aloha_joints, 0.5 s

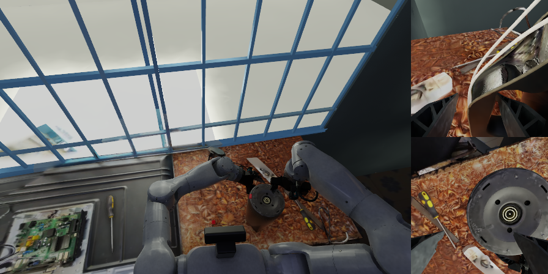R joints -79 52 92 -121 34 -54 68, 260 -276 275, -1 0 -100, 24 97 0, 77. L joints 17 -83 2 -67 -57 13 -40, 385 -258 88, -17 -85 -49, -98 20 0, 44. Camera -99 68 1090, 63 -4 -77, -6 -100 1
[0.302, -1.449, 0.029, -1.172, -0.991, 0.221, -0.703, 0.56, -1.385, 0.911, 1.602, -2.119, 0.596, -0.939, 1.187, 0.99]

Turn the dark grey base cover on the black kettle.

[0.287, -1.410, 0.026, -1.210, -0.996, 0.235, -0.714, 0.62, -1.385, 0.911, 1.603, -2.119, 0.597, -0.939, 1.188, 1.00]
